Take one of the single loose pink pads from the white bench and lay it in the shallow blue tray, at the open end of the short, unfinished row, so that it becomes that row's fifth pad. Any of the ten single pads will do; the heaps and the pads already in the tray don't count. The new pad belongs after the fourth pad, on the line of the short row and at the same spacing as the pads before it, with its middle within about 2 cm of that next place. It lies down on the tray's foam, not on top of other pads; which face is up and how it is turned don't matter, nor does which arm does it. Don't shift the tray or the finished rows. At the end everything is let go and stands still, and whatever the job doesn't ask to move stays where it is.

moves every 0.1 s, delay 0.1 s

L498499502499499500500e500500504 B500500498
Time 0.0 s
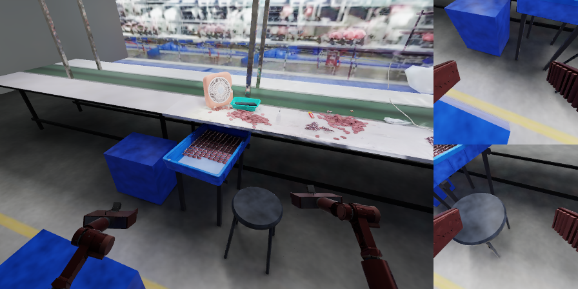C533 R595677415499561579600500501092e603652266 L398687401500561579600501499092e393655251 E500534

R504500499 L490499507497496499500e500498513
R504500499 L481496514494492498500e501496526
R503500500 L474491518492488497500e501493538
R503500500 L469484521490485496500e501488548
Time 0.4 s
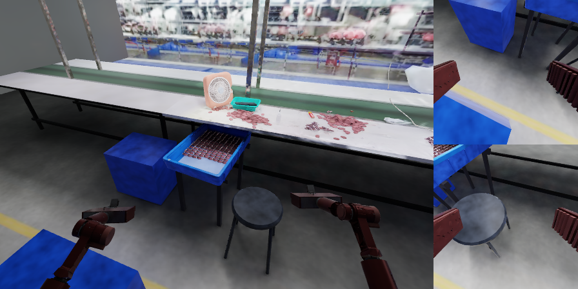C533 R595677415499561579600500501092e603652266 L392686404495566575600499507092e393653258 E500534

R503500500 L465478521488482495500e501483556
L464470519488479495500e502477560
L467463515488478494500e502472561
L471457510488478493500e502466560
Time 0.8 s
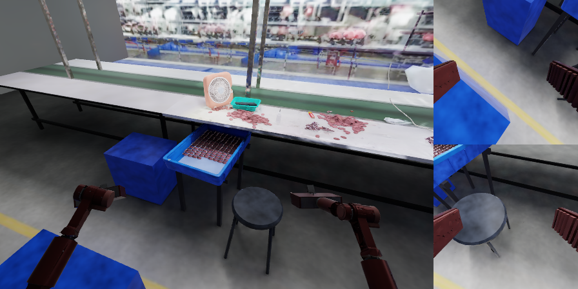C533 R595677415499561579600500501092e603652266 L378677412482579558594496535092e394645280 E500534

L475451504488477493500e502462558
L481448498488478493500e502459553
L486448494489480494500e502459546
L491451492491483495500e502462538
